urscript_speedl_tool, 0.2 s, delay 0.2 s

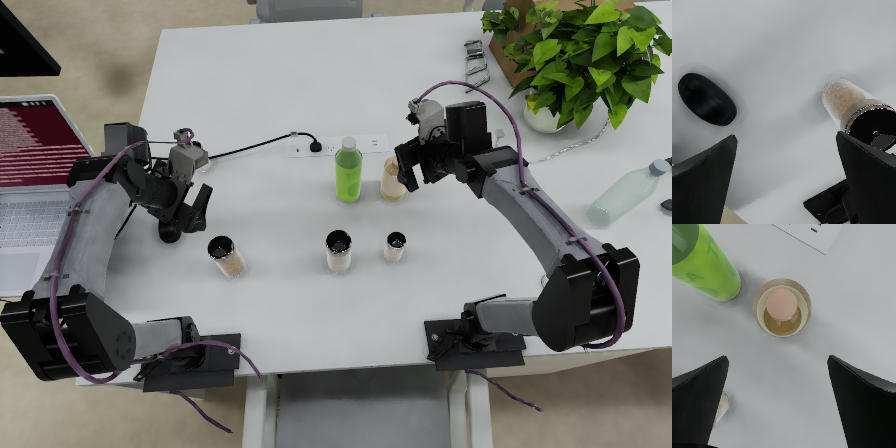R 167 681 500, -42 66 63, 83 0 55, 87. L -330 695 390, 25 89 37, 85 -2 -52, 86. Camera 853, -1 88 47, 100 2 0

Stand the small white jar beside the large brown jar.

speedl(in_tool([0.000, 0.000, 0.000, 0.00, 0.00, 0.00]), a=5) # right
rq_move(1) # right
speedl(in_tool([0.068, -0.116, 0.063, 0.02, 0.02, -0.03]), a=5) # left
rq_move(1) # left
